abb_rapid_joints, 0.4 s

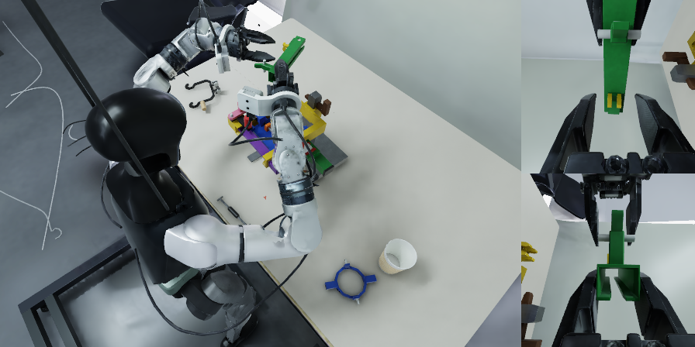R joints -81 -49 27 -15 -9 12 37, 348 25 362, 61 79 0, -1 1 100, 26. L joints -90 63 -45 44 -18 -59 -36, 372 88 360, 47 -88 5, 2 -4 -100, 37. Camera -35 -357 824, 34 40 -85, 76 -65 0
T_ROB_R: MoveAbsJ [-80.5,-48.6,27.2,-15.2,-9.1,11.9,37.1], vmax, fine, tool0;
T_ROB_R: g_MoveTo 26.4;
T_ROB_L: MoveAbsJ [-89.9,63.2,-45.4,44.5,-18.0,-58.6,-36.3], vmax, fine, tool0;
T_ROB_L: g_MoveTo 36.8;

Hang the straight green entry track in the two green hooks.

T_ROB_R: MoveAbsJ [-79.1,-41.7,16.1,-17.1,9.5,27.5,39.6], vmax, fine, tool0;
T_ROB_R: g_MoveTo 0.0;
T_ROB_L: MoveAbsJ [-67.3,69.4,-38.0,23.8,-8.8,-52.5,0.0], vmax, fine, tool0;
T_ROB_L: g_MoveTo 38.0;
